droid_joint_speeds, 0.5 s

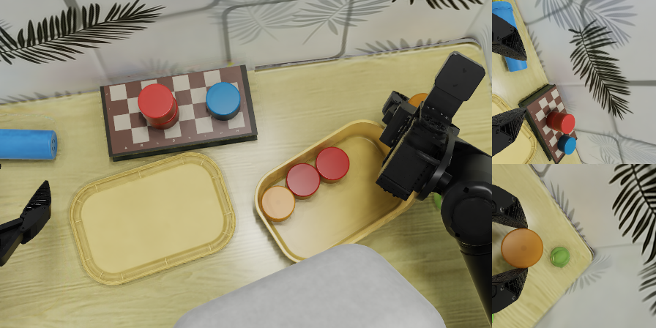R joints 6 -18 6 -126 -80 38 -90, 391 -287 101, 42 -37 -83, -65 -76 1, 53. L joints 35 26 32 -147 21 55 -35, 364 297 197, 71 -39 -58, -48 -88 0, 65. Camera 147 24 1119, 20 -3 -98, -16 -99 0

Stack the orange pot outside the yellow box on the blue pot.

[-0.17, 0.03, 0.09, -0.03, -0.18, 0.56, 0.11, 0.56, 0.00, 0.00, 0.00, 0.00, 0.00, 0.00, 0.00, 0.28]
